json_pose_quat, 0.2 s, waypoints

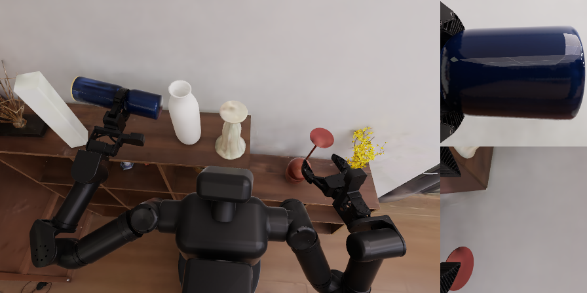R 264 -332 556, 93 27 -26, 28 -96 -1, 105. L 455 407 603, 99 -12 -1, 1 12 -99, 75. Camera -175 4 1358, 49 2 -87, 7 -100 1
{"right": {"position": [0.264, -0.332, 0.556], "rotation": [0.089, -0.785, -0.107, -0.604], "gripper": 0.105}, "left": {"position": [0.455, 0.407, 0.603], "rotation": [0.498, -0.440, 0.557, -0.498], "gripper": 0.075}}

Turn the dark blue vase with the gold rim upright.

{"left": {"position": [0.452, 0.415, 0.596], "rotation": [0.588, -0.334, 0.621, -0.397], "gripper": 0.034}}
